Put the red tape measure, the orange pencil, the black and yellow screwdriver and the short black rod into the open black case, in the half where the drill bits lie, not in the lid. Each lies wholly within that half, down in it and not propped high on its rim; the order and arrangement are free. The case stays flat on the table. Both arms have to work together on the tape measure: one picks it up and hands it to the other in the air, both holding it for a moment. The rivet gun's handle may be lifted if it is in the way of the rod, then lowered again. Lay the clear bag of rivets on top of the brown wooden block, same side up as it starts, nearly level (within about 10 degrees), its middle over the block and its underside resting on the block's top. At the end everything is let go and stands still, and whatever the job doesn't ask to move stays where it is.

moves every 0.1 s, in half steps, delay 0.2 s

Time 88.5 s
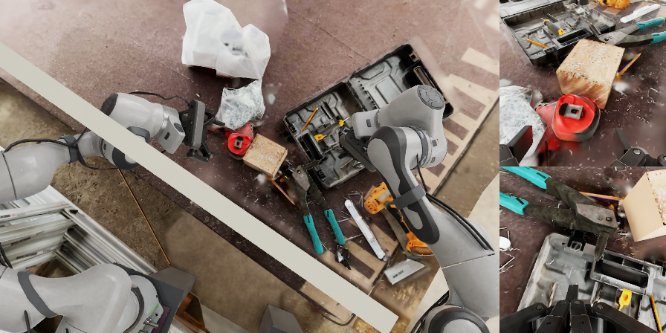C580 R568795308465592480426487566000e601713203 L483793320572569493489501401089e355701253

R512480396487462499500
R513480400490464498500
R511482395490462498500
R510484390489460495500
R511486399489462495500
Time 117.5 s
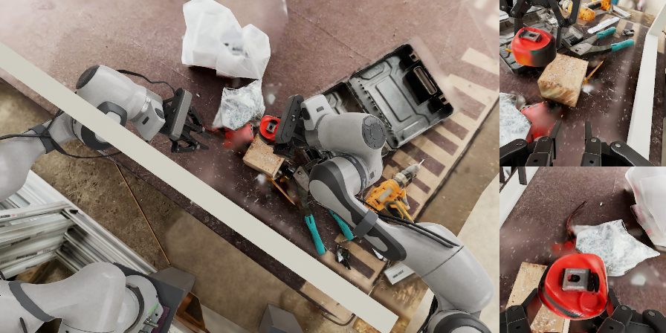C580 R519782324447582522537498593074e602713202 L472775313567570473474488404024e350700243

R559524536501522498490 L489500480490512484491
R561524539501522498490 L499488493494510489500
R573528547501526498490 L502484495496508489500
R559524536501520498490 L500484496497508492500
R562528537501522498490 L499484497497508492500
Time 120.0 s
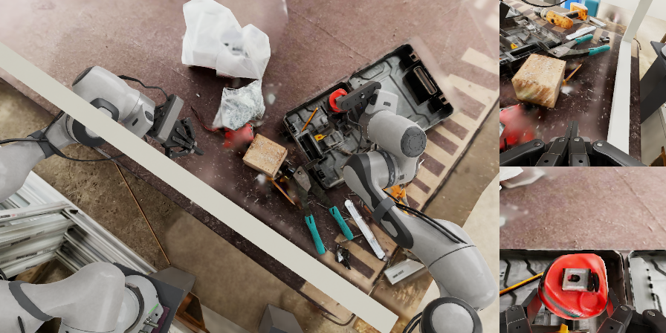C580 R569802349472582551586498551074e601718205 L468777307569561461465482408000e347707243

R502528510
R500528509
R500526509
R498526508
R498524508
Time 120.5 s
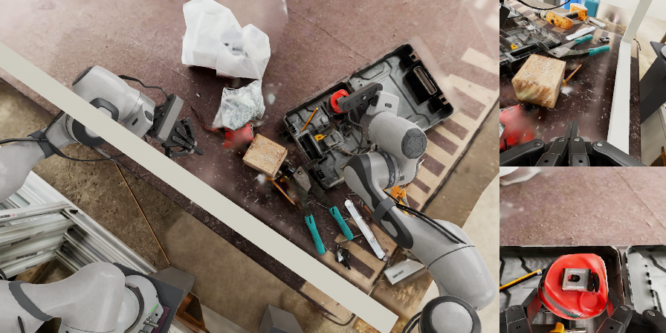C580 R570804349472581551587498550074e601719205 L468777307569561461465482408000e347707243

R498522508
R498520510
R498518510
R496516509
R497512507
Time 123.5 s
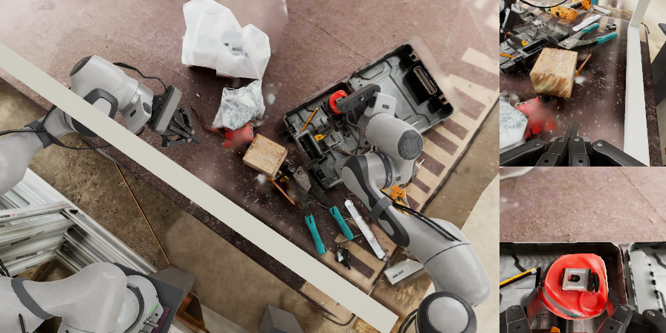C580 R570808350473581552587497550074e600722206 L466779316566567466460493409000e349708247

R498502499500500500514 L548584559536512517500
R499502497500500500508e497490503 L553582557536512517500
R499502497500500500508 L549570551534510518500
R501488494 L554564546536510517500e553492553
R502474486 L557558544538510517500e556486550
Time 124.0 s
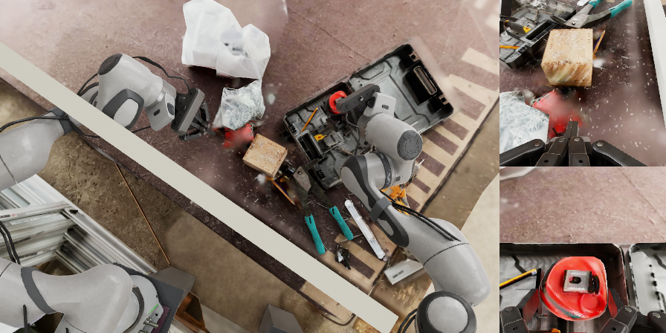C580 R569808351472580553587497550081e600722206 L476791325559576473453506412000e357709257

R503476484 L539542535530506516500
R504454477 L539532526526504514500
R504440471494500499500 L535524525526502514500
R510446439493498501506 L528518521527500512500
R518460407490496502506 L523512517523500513500
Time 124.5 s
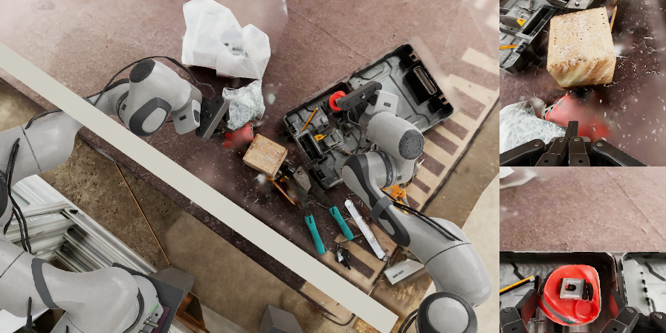C580 R570803352473579555587495549082e601720205 L487799328553583482446517418000e365710266

R524478381488496503500 L518506513521500512500
R524490366489494504500 L510502511517498510500
R519494361489492504500 L505500509514496508500
R513492365492490503500 L501500507512496508500
R510490368494488504500 L498502505511496505500
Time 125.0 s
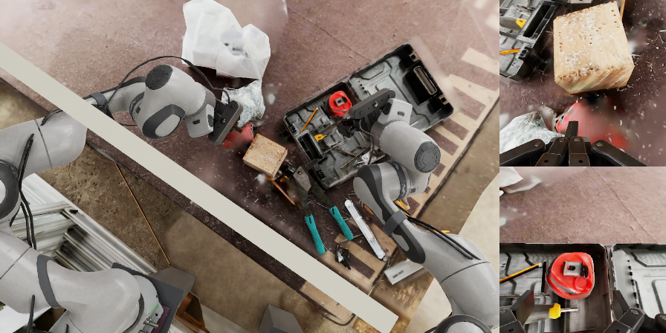C580 R576796343473578556587495549088e606714195 L494800330549586488443522421000e370707269

R509486370494488504500 L495504506509496504500
R508486372493488506500 L493506506509496504500
R508488372493486506500 L491506505507496503500
R509488370493486506500 L491506505507496503500
R505490373493486506500 L491506505507496503500
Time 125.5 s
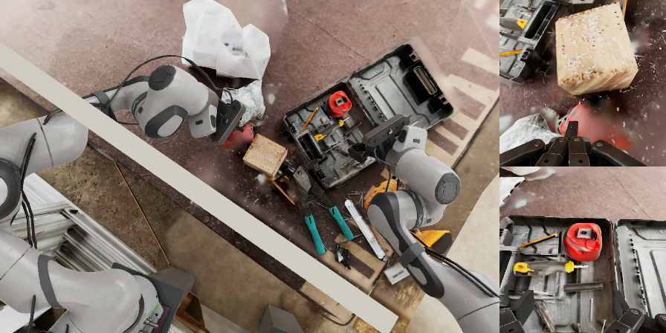C580 R582793325469577556585496552088e611711177 L495799330549587489442522421000e371706270

R505490373495486506500 L491506505507496503500
R502490376495484506500 L493504506507496503500
R499490383497484507500 L492504503507496503500
R490492407497486507500 L496502500505498502500
R484492420498486510500 L496500498
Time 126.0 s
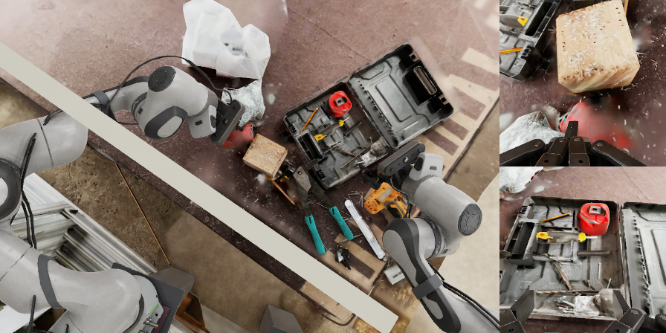C580 R588790307466577554583497556088e613710159 L494800331548587490443523421000e371706270

R477494430498486510500
R476494436498486510500
R478494442498488510500
R478494448498488510500
R478494452498488510500
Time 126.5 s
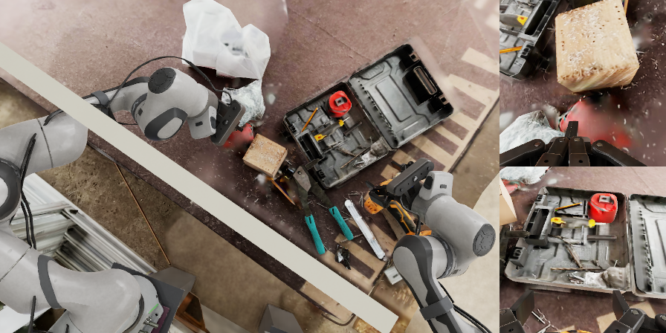C580 R591789296463576553580497560088e612711147 L494800330548587491443524421000e372705269

R476496456498490510500
R475496458498490510500
R473496459498490510500
R474496460498490510500
R472496465498490510500
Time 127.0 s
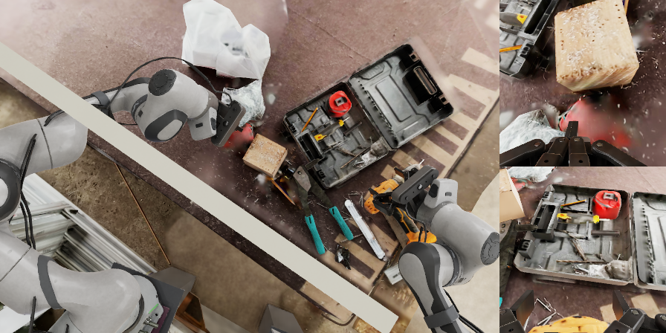C580 R593788291461576553579498561088e611712142 L494800330547588492443524421000e372704269

R472496470498490508500
R470498475498492508500
R469498477498492508500
R469498477498492508500
R471498478497492507500
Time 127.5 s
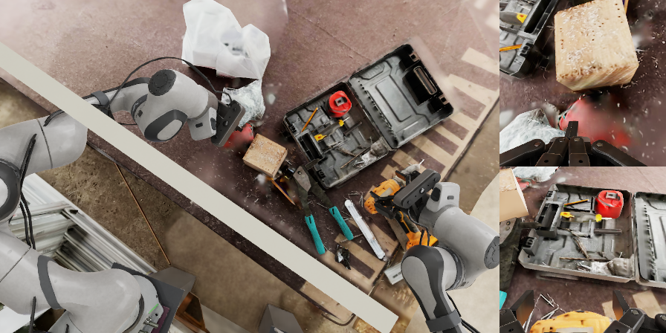C580 R593788289460575552578498562088e611713140 L494800330547588493443524421000e372703269

R471498476497492507500
R473498477497494507500
R473498477497494507500
R473500477497494507500
R473500477497494507500
R473500477497494507500
R473500477497494507500
R473500477497494507500
R476498480498494508500
R482498485499496506500
R490498493
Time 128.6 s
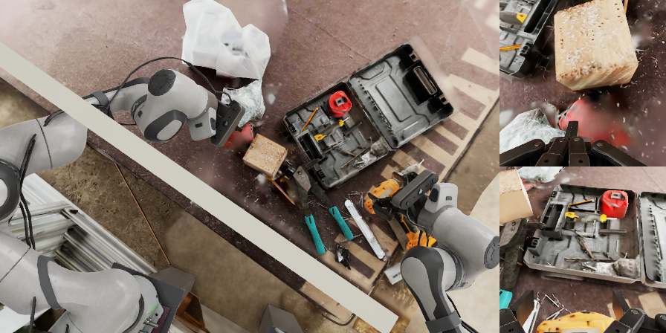C580 R591788288458575551577500563088e611713140 L493800330547588493443524421000e372703269

R495498498
R496500500
hold
hold
hold
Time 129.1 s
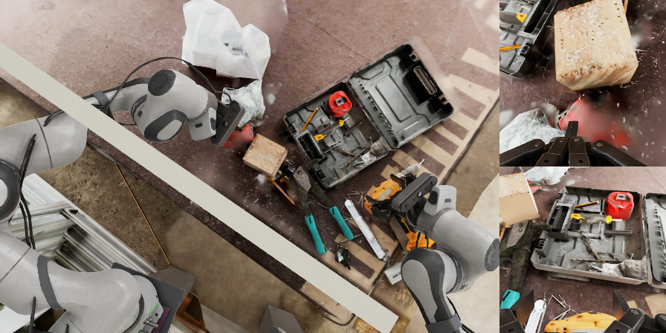C580 R590787287456574551577502564088e611714138 L493800330547588493443524421000e372704269

L505520498
L510538498
L513552495
L518562495
L519554498
L518544504
L513528510
L509516515
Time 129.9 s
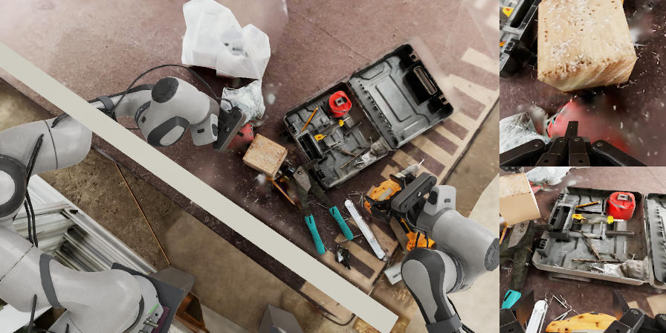C580 R589787286456574550577502564088e611714138 L495808328548587492442525422000e372707271

L482510520505500504500
L459508523508502506500
L439506527512506508500
L424504527512510508500
L415504532514514508500e464492473
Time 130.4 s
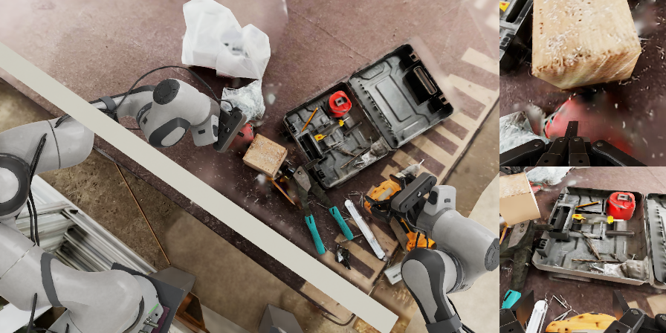C580 R589787286456574550577502564088e611714138 L494810329548588493442526422000e372708271

L413504533515516511500
L415502536515518511500
L424500540515518511500
L434498549514518513500
L441498557516518514500
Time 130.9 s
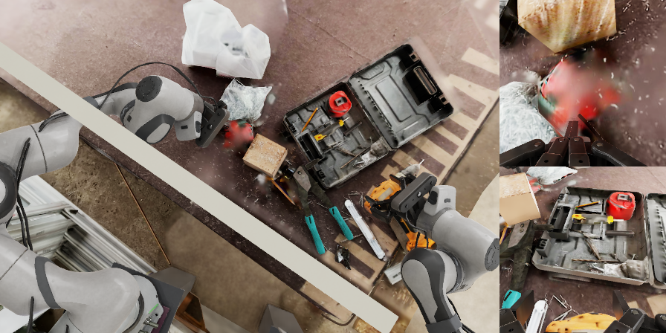C580 R589787286456574550577502564088e611714138 L481811336546589499438531428000e367708267

L453498564516520514500
L461498570518522515500
L475498574518522515500
L488500578518522515500e528518526
L508502578519524515500e537522535
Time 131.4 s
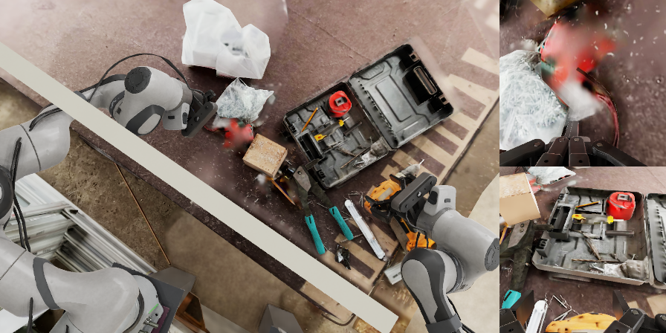C580 R589787286456574550577502564088e611714138 L472811347542591505430535438000e366709267

L522504576520524514500
L523506555514520508500
L515506533506514507500
L503488517502508505500
L495468511500506504500
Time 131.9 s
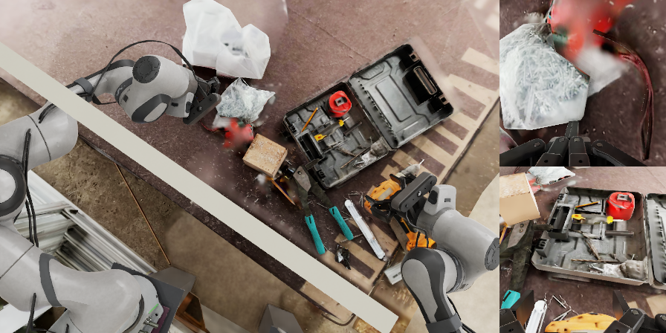C580 R589787287456574550576502564088e611714138 L474810358537592512422538450000e371710271

L493448506498506504500
L489434504498506504500
L490440484486494498500
L489454462474484495500
L507468446465476490500
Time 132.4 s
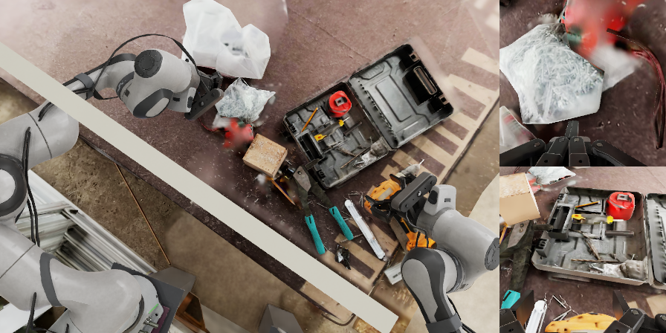C580 R589787287456574550576502564088e611714138 L476804361537592513422539451000e372710271

L527476436459472488500
L556480435457470487500
L576480440456470486500
L565484455465478490500
L575488462467478490500
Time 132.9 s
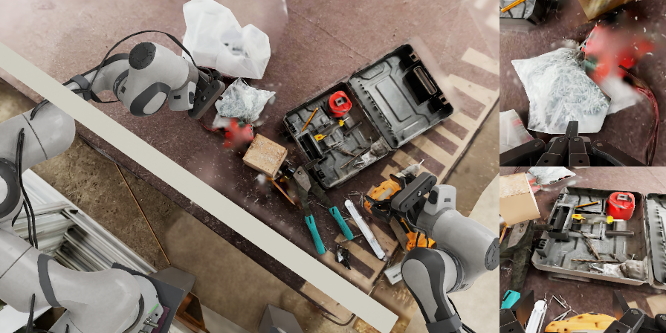C580 R589787287456574550576502564088e611714138 L480799354544590502434534432000e371709270

L580490469466478489500
L570490477469480490500e527532523
L571492484470480489500e528538526
L568494487470480489500
L560494488470482489500
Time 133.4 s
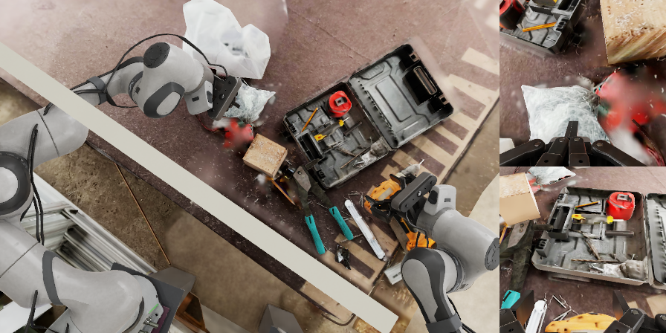C580 R589787287456574550576502564088e611714138 L493798348550587494447525419000e375711274

L552496491472484489500
L545494492476486491500
L537494495477488492500
L531494494481490494500
L528494495482488492500
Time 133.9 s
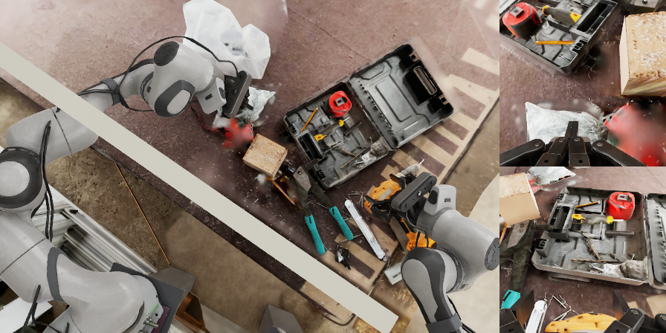C580 R589787287456574550576502564088e611714138 L502799346556582489458516411000e378716277

L528496497480488491500
L526494496482488492500
L524496500482488492500
L522496499482488492500
L519496502484490491500
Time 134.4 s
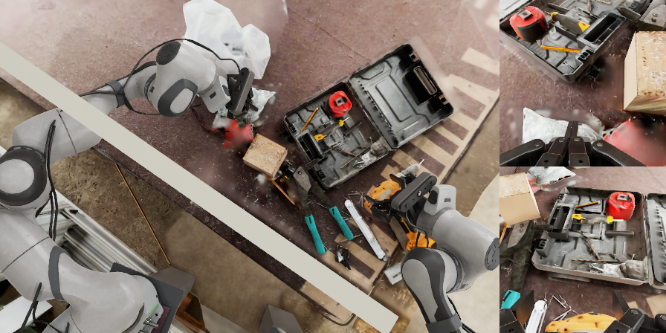C580 R589787287456574550576502564088e611714138 L506799345559579486465510407000e379719278

L517496501486492492500e511498505
L514496502490494493500e511492505
L510496502493496497500
L507494503
L507494503
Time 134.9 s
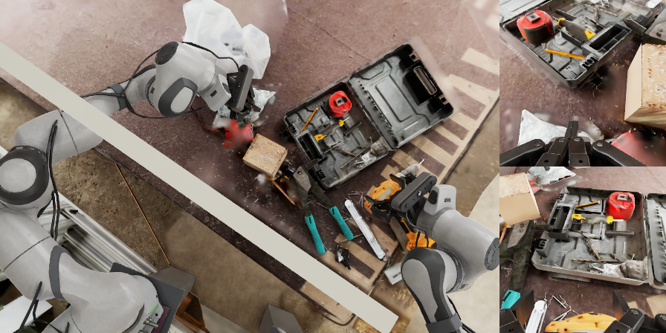C580 R589787287456574550576502564088e611714138 L507800345563576484470504405000e380721278

L507494503
L505494502
L505494504
L505494504
L505494504
L505494504
L504494502
L503496503
hold
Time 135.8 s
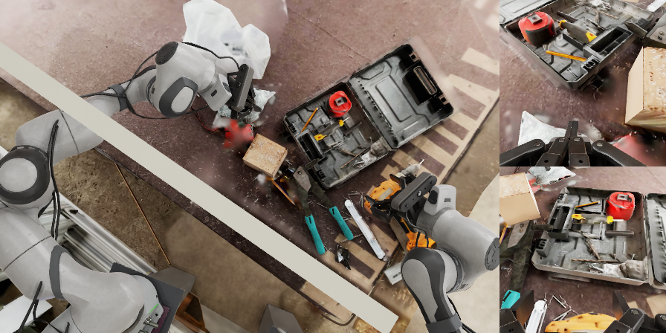C580 R589787287456574550576502564088e611714138 L508799345564575483471503404000e380721278

L497498503
L495500502
L493500501
L494500499
L496500500
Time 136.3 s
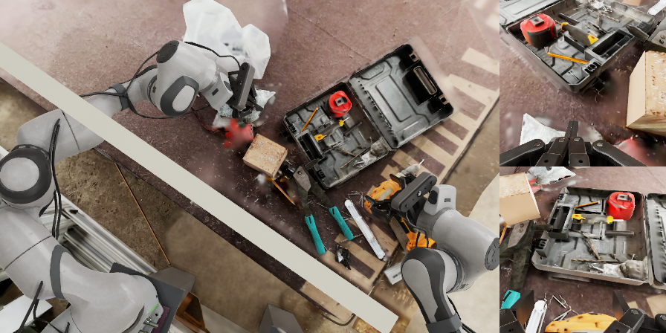C580 R589787287456574550576502564088e611714138 L509799345564575483472502404000e381721278

hold
hold
hold
hold
hold
hold
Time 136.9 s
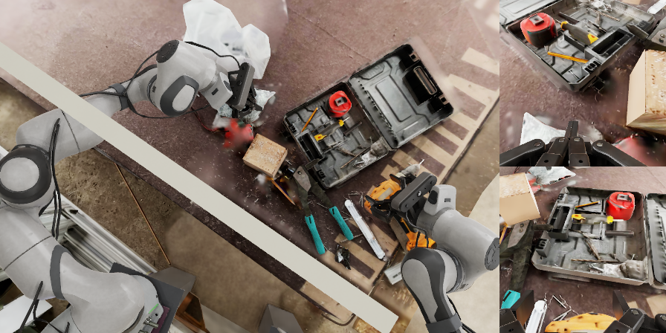C580 R589787287456574550576502564088e611714138 L509799345564575483471502404000e381720278

hold
hold
hold
hold
hold
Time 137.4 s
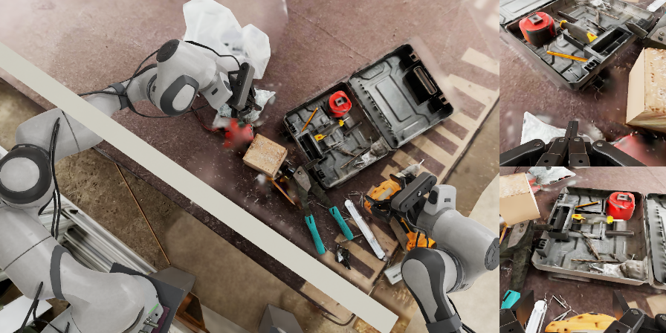C580 R589787287456574550576502564088e611714138 L508799346563576483471503404000e381719278

L480488495503502499500
L459474492504502500500
L434460490516510503500
L414448485528518506500
L430454481523516506500
L432462480531518510500
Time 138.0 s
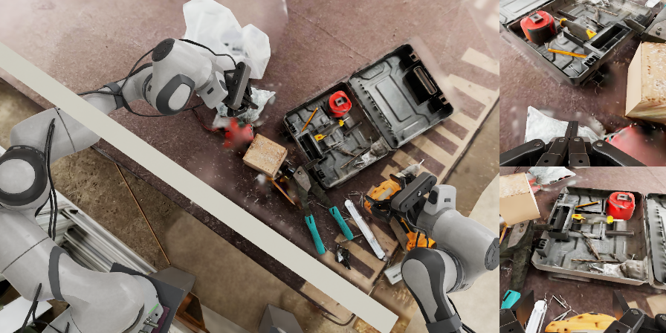C580 R589787287456574550576502564088e611714138 L504797347563576485469507405000e379717277

L437470478536522512500
L445476481543528513500
L449478486545528512500
L459486492548528511500
L467490496550528512500
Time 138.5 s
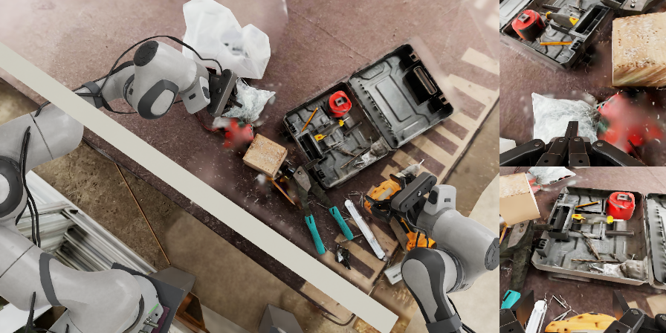C580 R589787287456574550576502564088e611714138 L493791346557582493456523413000e371710271

L478498499550530512500
L486504502550530512500e483490484
L495512506550530512500e491494491
L501516512548528511500
L509518513549528509500
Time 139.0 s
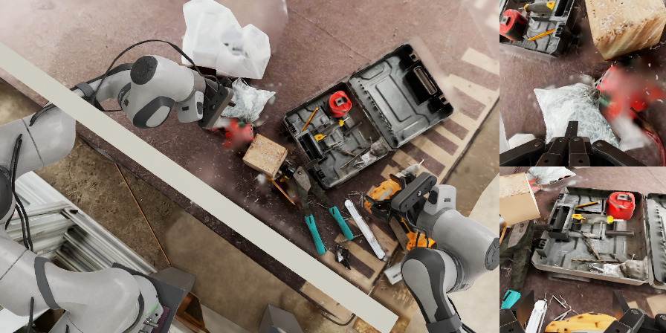C580 R589787287456574550576502564088e611714138 L488791348551586508440542432000e369705268

L516520518548528511500
L526522521550530512500
L531520523550530512500
L536518527550530512500
L539516535550528512500
